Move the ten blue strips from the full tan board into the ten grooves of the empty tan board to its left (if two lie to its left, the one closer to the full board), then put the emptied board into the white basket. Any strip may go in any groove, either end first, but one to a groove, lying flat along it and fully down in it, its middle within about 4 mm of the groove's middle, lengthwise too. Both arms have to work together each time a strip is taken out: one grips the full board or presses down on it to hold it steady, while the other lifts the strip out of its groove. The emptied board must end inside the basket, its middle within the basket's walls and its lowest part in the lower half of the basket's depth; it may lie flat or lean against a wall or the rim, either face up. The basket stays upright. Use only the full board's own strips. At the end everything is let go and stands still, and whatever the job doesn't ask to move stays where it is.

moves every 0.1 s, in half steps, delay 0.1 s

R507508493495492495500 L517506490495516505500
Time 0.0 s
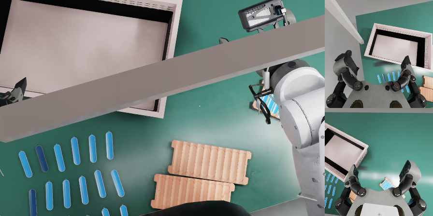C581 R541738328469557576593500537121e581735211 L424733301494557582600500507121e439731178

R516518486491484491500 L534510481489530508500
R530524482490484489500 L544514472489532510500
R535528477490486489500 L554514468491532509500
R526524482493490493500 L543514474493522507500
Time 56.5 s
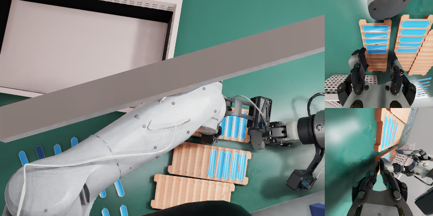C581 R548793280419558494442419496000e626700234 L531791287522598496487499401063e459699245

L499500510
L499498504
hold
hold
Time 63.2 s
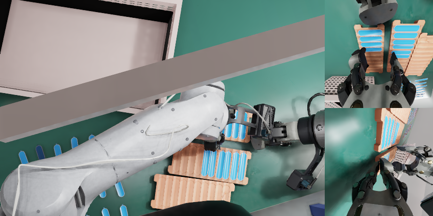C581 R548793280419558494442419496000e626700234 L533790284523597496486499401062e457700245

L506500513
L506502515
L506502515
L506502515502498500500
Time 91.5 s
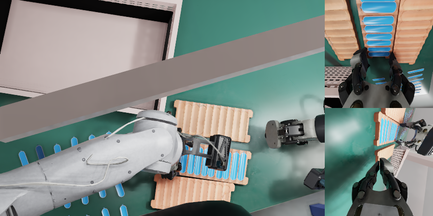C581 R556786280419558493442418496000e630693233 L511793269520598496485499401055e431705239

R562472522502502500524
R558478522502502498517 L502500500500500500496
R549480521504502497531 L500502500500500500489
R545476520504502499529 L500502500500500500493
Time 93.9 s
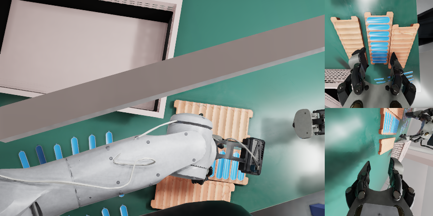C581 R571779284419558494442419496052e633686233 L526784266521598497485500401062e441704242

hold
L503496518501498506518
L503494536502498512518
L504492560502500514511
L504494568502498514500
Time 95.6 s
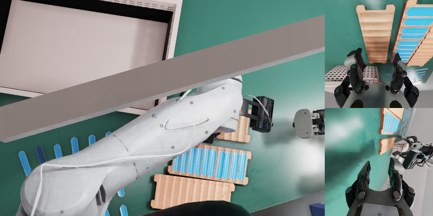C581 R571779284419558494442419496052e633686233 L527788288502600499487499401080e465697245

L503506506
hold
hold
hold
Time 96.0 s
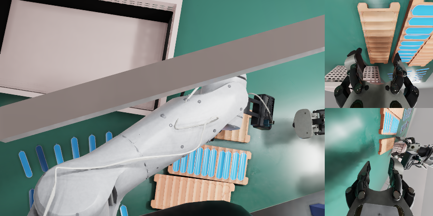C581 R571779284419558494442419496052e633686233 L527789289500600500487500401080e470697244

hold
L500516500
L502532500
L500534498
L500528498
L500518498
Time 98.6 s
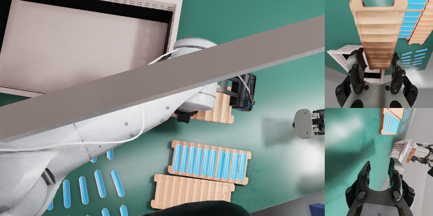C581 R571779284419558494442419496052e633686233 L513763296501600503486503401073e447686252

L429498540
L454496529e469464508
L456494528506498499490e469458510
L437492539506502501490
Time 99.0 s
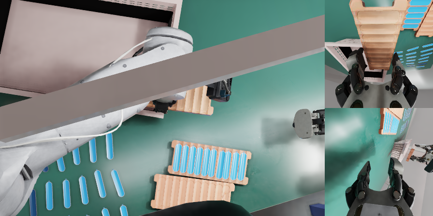C581 R571779284419558494442419496052e633686233 L502763301502600504486504401073e439682253

L423496543
L454496531
L456496528504498501490
L444496534e471480498
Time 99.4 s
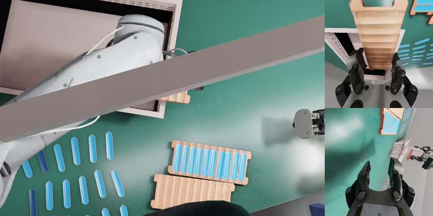C581 R571779284419558494442419496052e633686233 L491763307501600505485505401073e433679253

L427496541506498501490e467476499
L448494532506500501490
L452496529
L450496531
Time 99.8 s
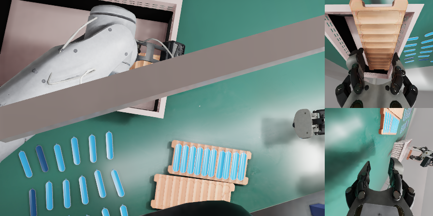C581 R571779284419558494442419496052e633686233 L481764312501600507485507401073e429676252

L440496535
L454494529504498501490e488478502
L473494520e492474503
L472494518
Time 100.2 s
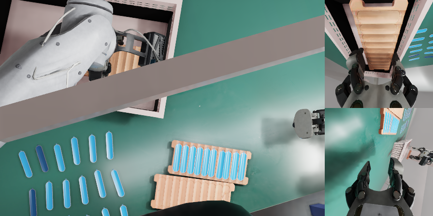C581 R571779284419558494442419496052e633686233 L472764316502600507486508401073e427675252

L474494518
L474494516504500501490
L480494515e496476503
L486494512e501472506
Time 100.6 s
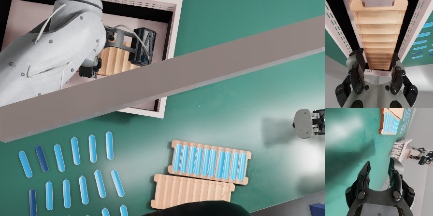C581 R571779284419558494442419496052e633686233 L468764318501600508486508401073e426673252

L480492515
L484494514
L486496512
L489496510e500484502
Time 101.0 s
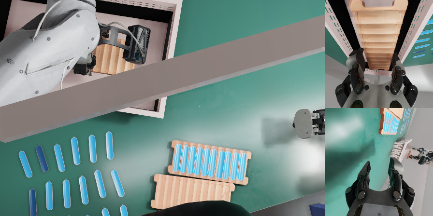C581 R571779284419558494442419496052e633686233 L465764320501600509485509401073e426670253

L495496505e500484502
L495492507
L501494506
L501494504
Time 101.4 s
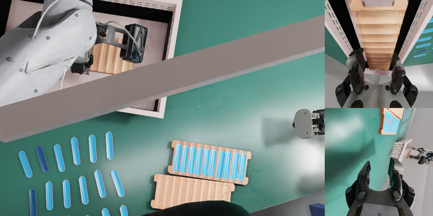C581 R571779284419558494442419496052e633686233 L464764320501600509485509401073e426669253

L501494504
L501494504
L499498504
hold
hold
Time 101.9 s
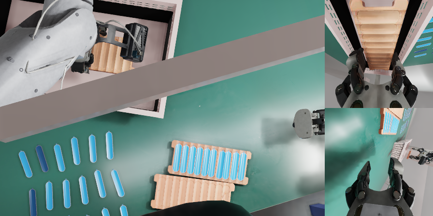C581 R571779284419558494442419496052e633686233 L464764321501600509485509402073e426669253

hold
hold
L500522500
L500544500
L501564496
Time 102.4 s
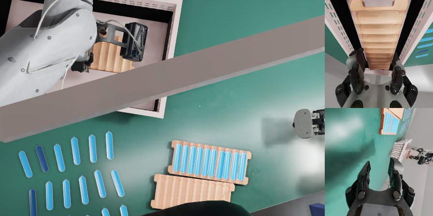C581 R571779284419558494442419496052e633686233 L464767321501599510485510402073e428671253

L499574496
L499566496
L499566494e533528501
L500570498e540532500
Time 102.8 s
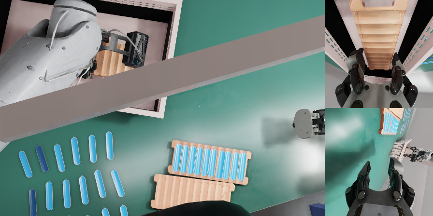C581 R571779284419558494442419496052e633686233 L465781321502599510486510402073e434679253

L495564497
L495552497
L498544498
L498532498
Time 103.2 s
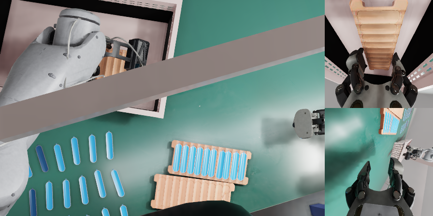C581 R571779284419558494442419496052e633686233 L464792321501600510485510402073e441685252

L498522498
L498510500502500500514
L500504498502500500513e498496502
L500500498500500500509
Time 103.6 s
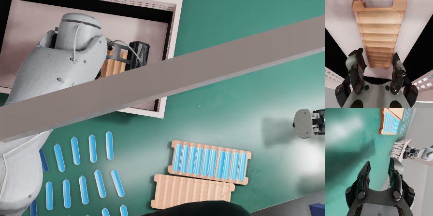C581 R571779284419558494442419496052e633686233 L465794321502599510486510402079e444688252

L496500501
hold
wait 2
L498486498
L500470498
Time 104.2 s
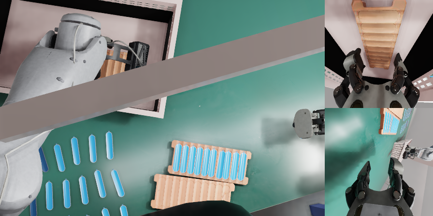C581 R571779284419558494442419496052e633686233 L464794320501600510485510402084e442685252

L499438504
L501414504
L499404506
L501404506
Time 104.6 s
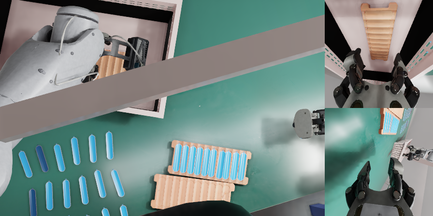C581 R571779284419558494442419496052e633686233 L464781320501600510485510402084e434677254

L501406504
L501404504
L501420504e486436500
L501434504e494444499
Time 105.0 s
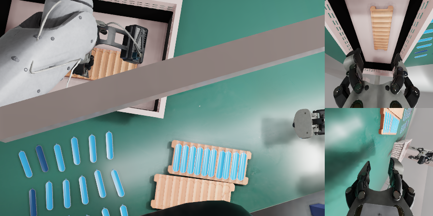C581 R571779284419558494442419496052e633686233 L464763320501600510486510402084e428665254

L494466503
L496488501
hold
hold
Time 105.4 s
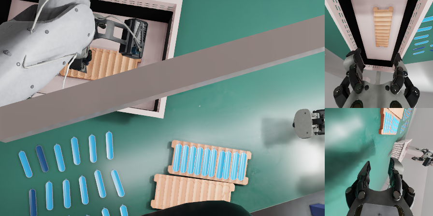C581 R571779284419558494442419496052e633686233 L464757321501599510485510402084e427659254

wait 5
L520502485498500498500
L540504468495500497500
L555506458495502495500
L560504455
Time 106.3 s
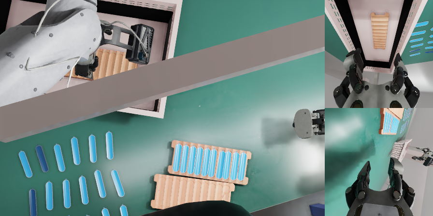C581 R571779284419558494442419496052e633686233 L469757317503600509486509401084e427658254

L560504455497502496500
L560504453497502496479
L558504453497502496479
L562504453497502496487
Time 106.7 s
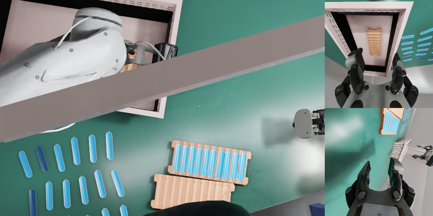C581 R571779284419558494442419496052e633686233 L480758308505600507487508401071e428657254

L540502470
L540502470498502498500
L549504463497502496500
L564504451497504494500
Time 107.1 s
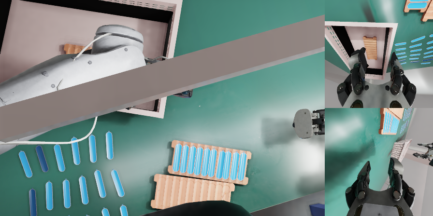C581 R571779284419558494442419496052e633686233 L489759301507600506487507401063e430657255

L540504466
L540504466
L549506461498500498500
L563508449495502497500
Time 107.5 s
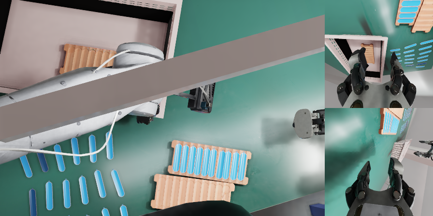C581 R571779284419558494442419496052e633686233 L500760292509600505486506401063e434658256

L540506468
L540510468497502496500e512524502
L549514461e516530502
L561518447495502495500
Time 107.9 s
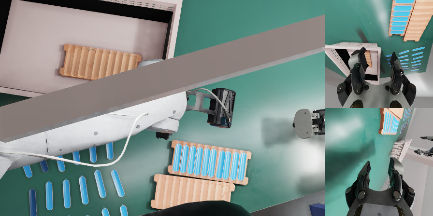C581 R571779284419558494442419496052e633686233 L509762285510599504487505401063e437661256

L542512466
L536518471
L546528465498500498500
L554536454495502497500
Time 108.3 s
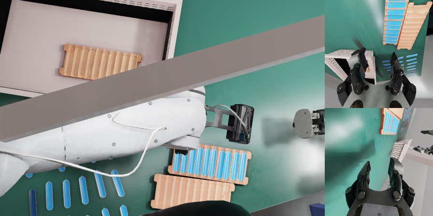C581 R571779284419558494442419496052e633686233 L518765278512599502486504401063e442666257

L534524471
L529530476498502498500
L535544475497500496500e521550493
L541556462e525562488
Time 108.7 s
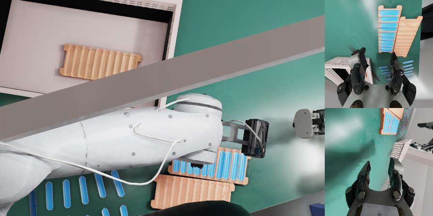C581 R571779284419558494442419496052e633686233 L524771274514599501486503401063e447670257

L529536474
L523534479497502496500
L522540485
L521542479
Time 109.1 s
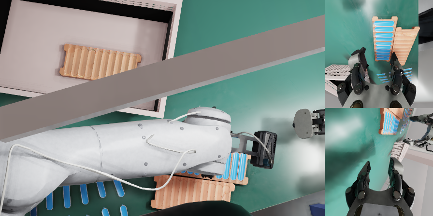C581 R571779284419558494442419496052e633686233 L529779269516599500486502401063e451679255

L520532483498500498500e510540486
L514526488e504538485
L512522488495500497500
L507518495
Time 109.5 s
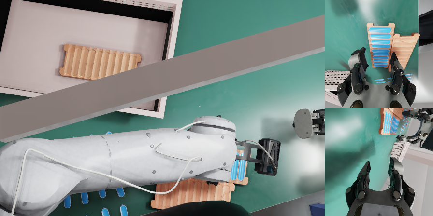C581 R571779284419558494442419496052e633686233 L532786266517599498486500401063e454686252

L506516497
L505516495500500498500
L505514495e496526488
L506514497498500498500e496528488
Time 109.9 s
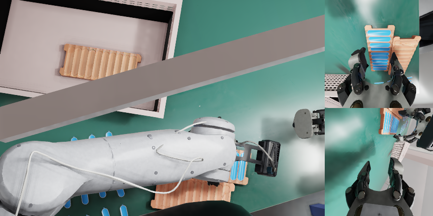C581 R571779284419558494442419496052e633686233 L533789266517598498485501401063e454688251

L505512495
L504506497
L504502497
hold
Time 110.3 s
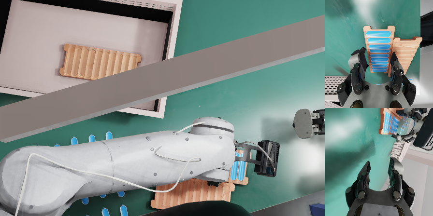C581 R571779284419558494442419496052e633686233 L533791265518598496486499401063e454691250

hold
L506510497
L507518495
L503518495
L502512498
L502508498e495518491
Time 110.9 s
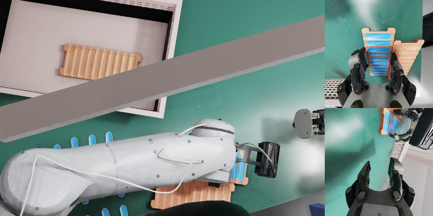C581 R571779284419558494442419496052e633686233 L534793265518598497486499401063e455693249

L502508498e495520491
L501504496500500498487
L501504496500500498487
L501504494498500498492
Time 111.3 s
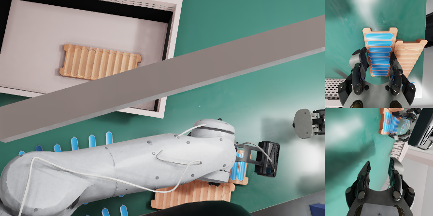C581 R571779284419558494442419496052e633686233 L534794266519598498486501401056e455695248

L501504490498500500495
L501506490498500500495
L501504490498500500495
L501490490496500501505
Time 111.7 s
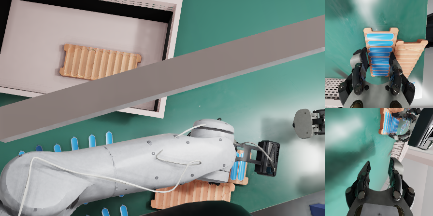C581 R571779284419558494442419496052e633686233 L534794266519598498486501401056e455695248

L501476490
L500482500
L497496505
hold
